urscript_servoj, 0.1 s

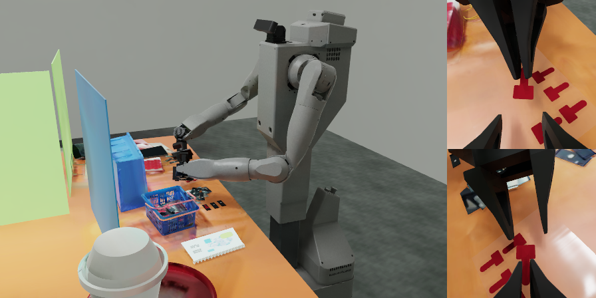R joints -6 -52 29 94 -28 -22 53, 484 -217 58, 13 77 -62, 90 -35 -26, 7. L joints 23 9 -43 -71 -7 1 69, 499 -166 41, -22 -84 -50, -96 28 -4, 37. Camera 954 1706 883, -32 -88 -34, -94 34 0
servoj([-0.1019, -0.9043, 0.5107, 1.6382, -0.4834, -0.3848, 0.9330]) # right
rq_move(234) # right
servoj([0.4094, 0.1650, -0.7474, -1.2392, -0.1234, 0.0256, 1.1981]) # left
rq_move(151) # left

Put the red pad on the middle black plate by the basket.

servoj([-0.1537, -0.9020, 0.5454, 1.6040, -0.4500, -0.3445, 0.9987]) # right
rq_move(244) # right
servoj([0.4189, 0.1525, -0.7469, -1.2365, -0.1215, 0.0166, 1.1981]) # left
rq_move(148) # left
